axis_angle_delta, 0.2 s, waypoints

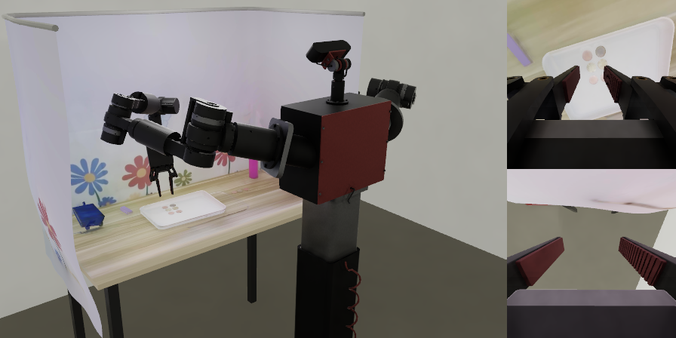R 447 -439 140, 1 1 -100, 100 -1 1, 86. L 586 240 85, 4 -11 -99, -38 -92 8, 40. Camera -1043 1142 848, 72 -60 -34, -64 -77 0

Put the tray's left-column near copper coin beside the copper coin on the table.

right position: 0.0 0.0 0.0; rotation: -0.41 0.85 -0.33 0.1
left position: -2.2 0.2 -1.8; rotation: 0.19 0.03 -0.98 16.8; gripper: 3.3
